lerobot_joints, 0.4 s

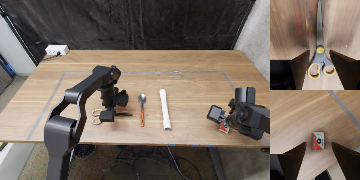R joints -14 95 55 -21 9 15, 364 -372 55, 42 -28 -86, -53 -85 1, 57. L joints -13 135 114 -71 0 77, 436 150 26, -4 1 -100, -100 1 4, 46. Camera 23 19 632, 68 2 -73, 2 -100 -2
{"right_j1.pos": -14.2, "right_j2.pos": 95.1, "right_j3.pos": 55.0, "right_j4.pos": -21.3, "right_j5.pos": 9.4, "right_j6.pos": 15.4, "right_grip.pos": 67, "left_j1.pos": -13.3, "left_j2.pos": 135.3, "left_j3.pos": 114.1, "left_j4.pos": -71.3, "left_j5.pos": -0.1, "left_j6.pos": 77.5, "left_grip.pos": 53}

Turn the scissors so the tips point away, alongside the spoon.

{"right_j1.pos": -14.2, "right_j2.pos": 95.1, "right_j3.pos": 55.0, "right_j4.pos": -21.3, "right_j5.pos": 9.4, "right_j6.pos": 15.4, "right_grip.pos": 67, "left_j1.pos": -13.5, "left_j2.pos": 135.4, "left_j3.pos": 112.0, "left_j4.pos": -69.0, "left_j5.pos": -0.4, "left_j6.pos": 77.1, "left_grip.pos": 53}
